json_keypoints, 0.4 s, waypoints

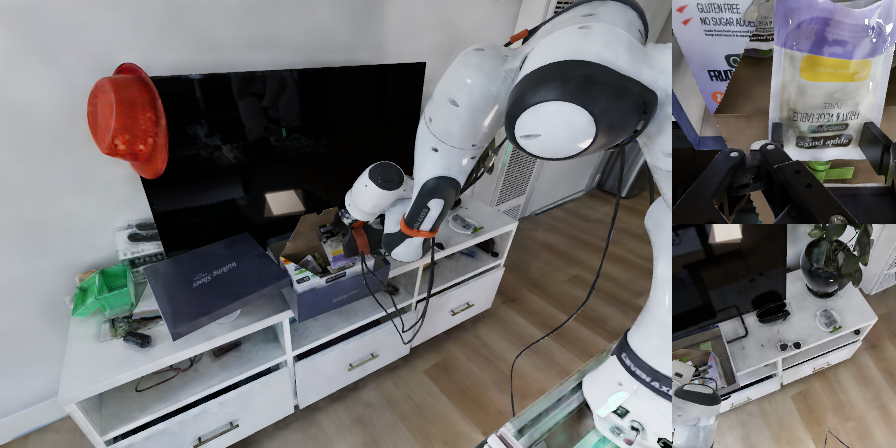R 642 253 698, 60 3 -80, 0 100 4, 58. Camera -40 615 1229, 74 -40 -53, -47 -88 1
{"arm": {"points": [570.5, 248.6, 794.0, 642.2, 213.7, 696.2, 641.9, 291.5, 699.3]}}

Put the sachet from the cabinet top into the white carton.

{"arm": {"points": [572.2, 262.8, 792.2, 644.4, 247.2, 695.7, 643.8, 285.6, 696.7]}}
